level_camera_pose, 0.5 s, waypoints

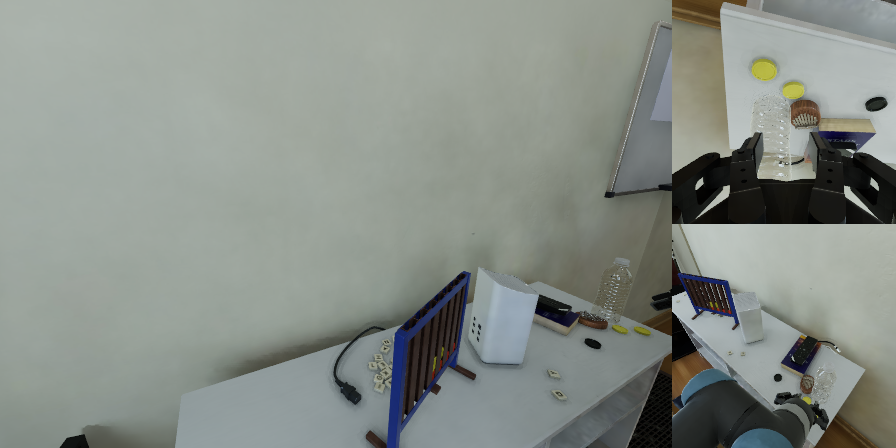R 841 388 607, -42 74 54, -79 0 -61, 41. Camera 503, 0 28 96, 100 0 0
R710597402458574554421500439041

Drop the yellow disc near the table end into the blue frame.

R716614405454571553425500434041
